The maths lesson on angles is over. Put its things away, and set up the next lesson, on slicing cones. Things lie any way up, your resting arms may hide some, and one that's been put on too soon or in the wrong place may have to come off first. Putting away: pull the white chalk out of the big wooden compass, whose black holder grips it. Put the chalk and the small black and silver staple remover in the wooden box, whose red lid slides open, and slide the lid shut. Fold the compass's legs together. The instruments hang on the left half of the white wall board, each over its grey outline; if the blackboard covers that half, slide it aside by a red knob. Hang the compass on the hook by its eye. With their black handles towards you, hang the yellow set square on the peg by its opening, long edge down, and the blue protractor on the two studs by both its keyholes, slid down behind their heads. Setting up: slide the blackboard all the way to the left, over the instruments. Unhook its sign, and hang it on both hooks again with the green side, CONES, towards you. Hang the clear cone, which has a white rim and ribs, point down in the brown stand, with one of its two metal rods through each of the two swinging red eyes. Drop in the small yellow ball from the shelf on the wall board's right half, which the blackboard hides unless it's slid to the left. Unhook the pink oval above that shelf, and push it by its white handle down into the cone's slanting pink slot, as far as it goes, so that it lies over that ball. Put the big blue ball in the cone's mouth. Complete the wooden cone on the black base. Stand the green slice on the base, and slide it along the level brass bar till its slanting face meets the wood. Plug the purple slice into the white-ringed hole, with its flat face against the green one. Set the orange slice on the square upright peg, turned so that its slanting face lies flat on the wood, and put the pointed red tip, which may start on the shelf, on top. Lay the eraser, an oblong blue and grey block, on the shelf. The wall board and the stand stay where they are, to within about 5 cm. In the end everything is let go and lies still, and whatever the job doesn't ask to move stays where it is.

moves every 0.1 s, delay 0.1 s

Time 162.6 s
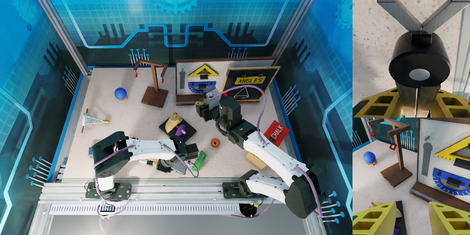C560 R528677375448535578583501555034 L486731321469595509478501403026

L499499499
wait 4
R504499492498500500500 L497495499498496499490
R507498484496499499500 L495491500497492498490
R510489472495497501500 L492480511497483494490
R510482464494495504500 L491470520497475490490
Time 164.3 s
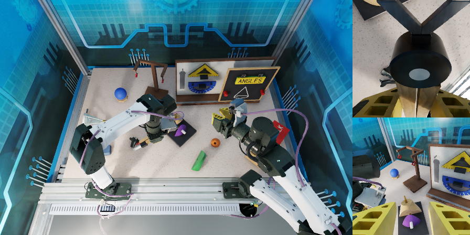C560 R540657348437518575577516561034 L478704346495600498547500412026

R481524497499492508500 L511476523489463481490
R477532503499492507500 L514477524489463480490
R474535509497493503500 L517479524488463480490
R471532512496494501500 L519480525488464479490
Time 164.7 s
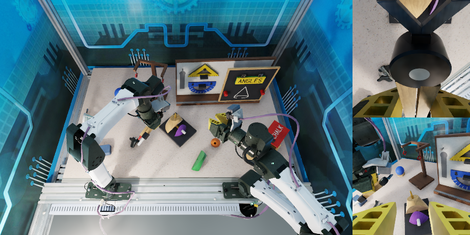C560 R537665347433517573574522563034 L477693355514599497575488435026

R473521512497494501500 L524481529489464476490
R478517510498495500500 L527481533490464474490
R487510505500497501500 L529483534489465474490
R490506501501497502500 L532484535489465473490
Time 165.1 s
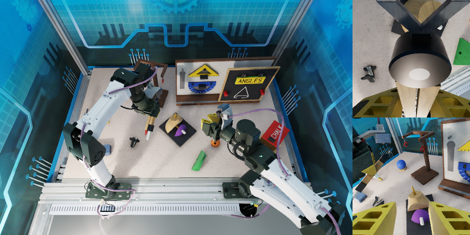C560 R531671351432521570573524564034 L478685362531595499589470467026

R492506498500497501500 L533490534487466473490
R493508498499497501500 L533493532486466472490
R493510497499497500500 L535493532486467471490
R493510497499497500500 L537493531485467470490
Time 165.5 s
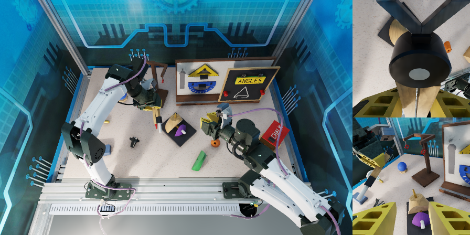C560 R530670352431519570572524565034 L482681369548588504588452502026

R493510498499497500500 L541492527486469469490
R493510498499497500500 L545487525488471467490
R493510498499497500500 L543487521490473467490
R493510498499497500500 L542486517491476467490
